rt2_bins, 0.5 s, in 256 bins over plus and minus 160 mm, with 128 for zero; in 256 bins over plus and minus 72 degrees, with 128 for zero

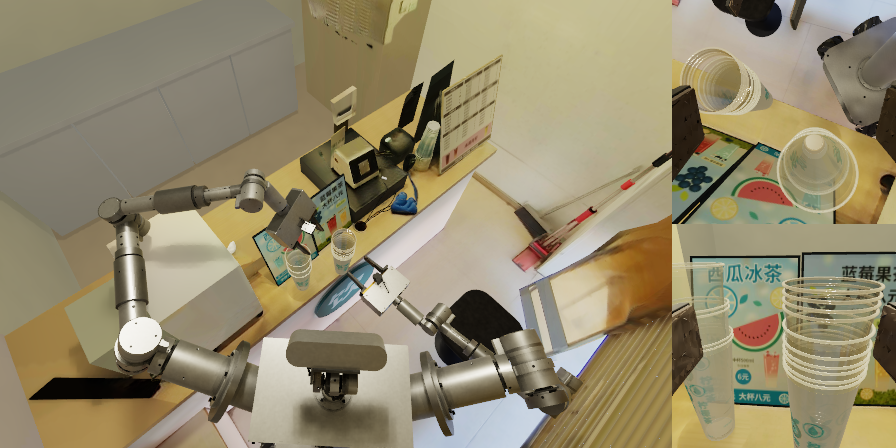R 374 -74 262, 66 75 1, 75 -66 0, 78. L 387 82 422, -7 -45 -89, -90 41 -14, 78. Camera -117 7 1362, 51 1 -86, 5 -100 2

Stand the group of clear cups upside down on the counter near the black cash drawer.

0 128 128 128 128 128 128 0 159 85 48 160 115 101 0
